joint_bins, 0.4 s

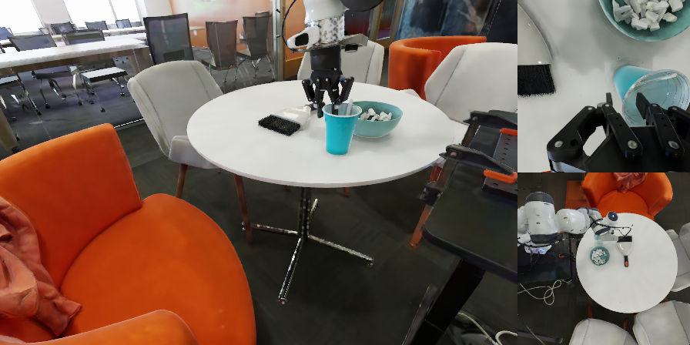R joints -32 35 32 -125 -30 142 -66, 504 27 99, -15 1 -99, -99 4 15, 41. Camera 186 618 359, 59 -58 -56, -73 -68 -6

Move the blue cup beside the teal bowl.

113 102 150 127 151 105 113 116
